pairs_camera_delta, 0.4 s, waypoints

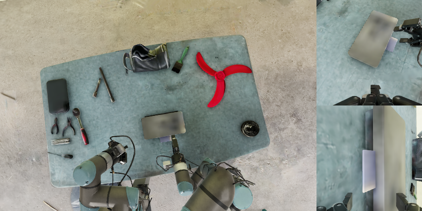R 92 207 1168, -15 -71 69, -10 -68 -72, 72. L -168 213 963, 31 -9 95, 57 81 -11, 0. Camera 1233, 0 -13 -99

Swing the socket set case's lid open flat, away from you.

R: position x=+10 y=-6 z=+1 rotation rx=+0.0 ry=+0.1 rz=+0.0 grip=-1 | L: position x=+0 y=+0 z=+0
